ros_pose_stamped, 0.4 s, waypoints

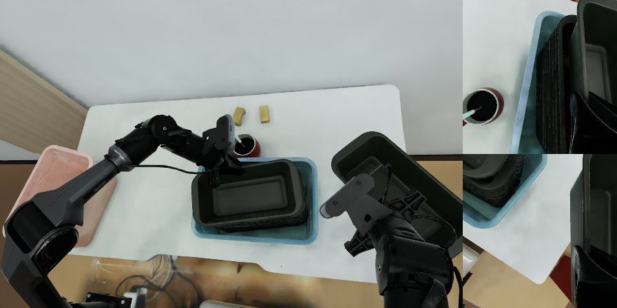R 254 -327 297, 43 -1 -90, 61 -73 30, 7. L 356 -52 250, -11 -59 -80, -96 -14 24, 7. Camera 145 -218 880, 35 27 -90, 7 -96 -26
right_pose: {position: {x: 0.2538, y: -0.3274, z: 0.2967}, orientation: {x: 0.908, y: 0.356, z: 0.203, w: 0.085}}
right_gripper: {position: 0.0067}
left_pose: {position: {x: 0.3558, y: -0.0515, z: 0.2498}, orientation: {x: 0.741, y: -0.591, z: 0.148, w: 0.282}}
left_gripper: {position: 0.0071}

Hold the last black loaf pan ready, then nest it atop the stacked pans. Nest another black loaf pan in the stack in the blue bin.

right_pose: {position: {x: 0.2409, y: -0.3243, z: 0.2998}, orientation: {x: 0.900, y: 0.374, z: 0.207, w: 0.084}}
right_gripper: {position: 0.0000}
left_pose: {position: {x: 0.3543, y: -0.0560, z: 0.2391}, orientation: {x: 0.745, y: -0.588, z: 0.152, w: 0.275}}
left_gripper: {position: 0.0000}
